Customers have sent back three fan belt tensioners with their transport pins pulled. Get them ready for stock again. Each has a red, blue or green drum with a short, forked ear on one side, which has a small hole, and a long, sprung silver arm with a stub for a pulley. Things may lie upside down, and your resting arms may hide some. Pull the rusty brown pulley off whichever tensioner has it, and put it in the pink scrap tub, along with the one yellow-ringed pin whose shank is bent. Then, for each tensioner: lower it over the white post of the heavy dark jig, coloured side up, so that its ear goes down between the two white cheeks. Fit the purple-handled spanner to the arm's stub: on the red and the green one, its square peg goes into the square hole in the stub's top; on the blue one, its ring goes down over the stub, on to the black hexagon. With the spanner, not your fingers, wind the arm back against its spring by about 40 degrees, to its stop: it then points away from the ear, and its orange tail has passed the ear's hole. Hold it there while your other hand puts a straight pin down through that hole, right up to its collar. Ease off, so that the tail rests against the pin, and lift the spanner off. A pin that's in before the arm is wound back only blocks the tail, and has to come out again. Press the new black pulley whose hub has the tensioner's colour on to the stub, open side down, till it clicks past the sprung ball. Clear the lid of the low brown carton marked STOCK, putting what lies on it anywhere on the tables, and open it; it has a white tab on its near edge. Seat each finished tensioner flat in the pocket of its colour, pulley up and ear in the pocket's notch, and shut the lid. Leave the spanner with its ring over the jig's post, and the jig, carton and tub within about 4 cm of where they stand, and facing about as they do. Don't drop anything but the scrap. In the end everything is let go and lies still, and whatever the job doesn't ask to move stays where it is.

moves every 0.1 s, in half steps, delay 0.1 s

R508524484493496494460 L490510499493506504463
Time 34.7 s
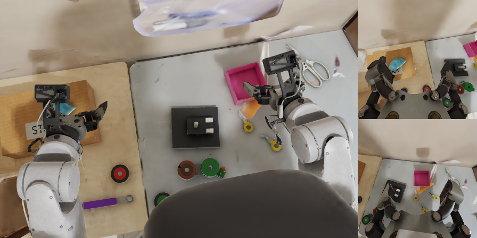C577 R560709331474557578595503530121e589704212 L440705315503557582600497498121e448700193

R519548466487490488460 L481522501487514511463
R522550464485490488460 L474520504489512512475
R524552463485492486467 L474518504487512511494
R525556461483490485479 L475522502484514512500
R524554463483490487491 L474518504487512511500
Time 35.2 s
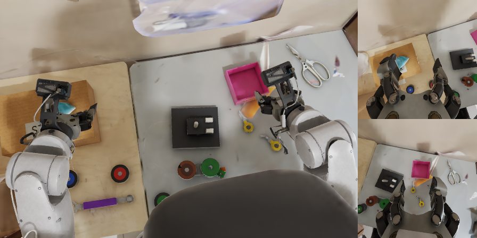C577 R563719324474567569593498538061e593703208 L436710315507566575599504487084e441699196

R524552465483490487500 L474520504485514509500
R525556461483488487500 L472520503485516511500e442482524
R524550465485488488500 L472516503487514509500e441480520
R524552463483488487500 L477520502485516509500
R525556459480488489500e544484497 L477524502483518510500
